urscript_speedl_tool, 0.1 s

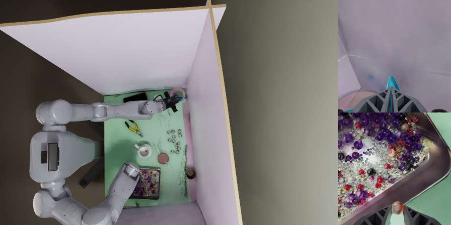R -234 1315 -207, -9 99 -10, -79 -1 61, 9. L 63 1288 261, 74 54 40, 47 1 -88, 0. Camera 1418, -1 99 13, 100 1 0

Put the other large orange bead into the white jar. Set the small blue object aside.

speedl(in_tool([-0.203, 0.050, -0.169, 0.00, -0.16, 0.00]), a=5) # right
rq_move(255) # right
speedl(in_tool([-0.074, 0.233, -0.082, -0.15, -0.01, 0.11]), a=5) # left
rq_move(255) # left
